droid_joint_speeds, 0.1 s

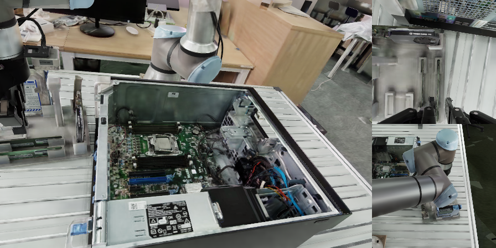R joints 28 -81 113 -123 -91 21, 351 -378 114, 0 0 -100, 99 12 0, 17. Camera 763 -214 491, -70 34 -63, 25 94 23

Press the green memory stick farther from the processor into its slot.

[0.00, 0.00, 0.00, 0.00, 0.00, 0.00, 0.80]
